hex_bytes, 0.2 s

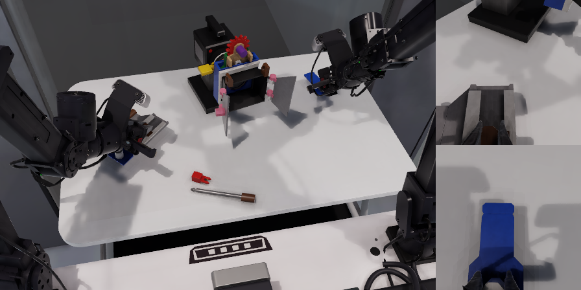R 246 654 741, -26 80 54, 90 0 43, 15. L -152 634 591, 47 52 71, 82 5 -57, 15. Camera 698, 0 76 65, 100 0 0

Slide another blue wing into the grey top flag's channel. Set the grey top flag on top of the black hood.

70B7CD6E98DB7F2701FFF7C88C275E6F77F6889FFF
